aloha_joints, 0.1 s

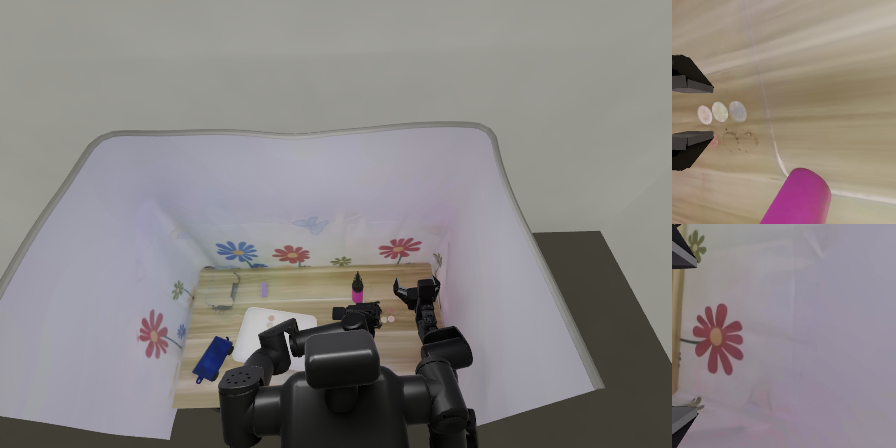R joints 21 -10 -14 -160 -23 62 -9, 402 -271 305, 95 -2 -30, -1 -100 4, 107. L joints -41 2 -80 -95 159 -70 47, 351 -165 57, 19 -39 -90, 96 -11 25, 36. Camera -113 5 1388, 57 -2 -82, -6 -100 -2
[-0.720, 0.035, -1.397, -1.664, 2.783, -1.216, 0.815, 0.34, 0.374, -0.183, -0.246, -2.788, -0.402, 1.076, -0.161, 1.00]

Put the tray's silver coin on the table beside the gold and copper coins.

[-0.761, 0.055, -1.434, -1.839, 2.756, -1.368, 0.875, 0.35, 0.374, -0.183, -0.246, -2.788, -0.402, 1.076, -0.161, 1.00]
